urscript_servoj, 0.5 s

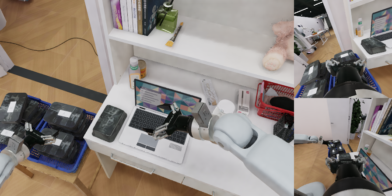R joints 19 40 -65 108 73 -21 -20, 475 47 304, 23 83 -50, 96 -26 0, 102. L joints 108 -50 -56 -102 -25 11 14, 444 499 80, 88 -1 -48, -16 -95 -27, 101. Camera 87 -55 1003, 55 16 -82, 27 -96 0
servoj([0.3263, 0.6958, -1.1417, 1.8834, 1.2774, -0.3715, -0.3428]) # right
rq_move(0) # right
servoj([1.8845, -0.8664, -0.9696, -1.7717, -0.4409, 0.1945, 0.2394]) # left
rq_move(2) # left

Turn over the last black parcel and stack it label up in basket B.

servoj([1.8245, -0.9563, -0.8561, -1.8940, -0.4458, 0.2724, 0.1439]) # left
rq_move(1) # left
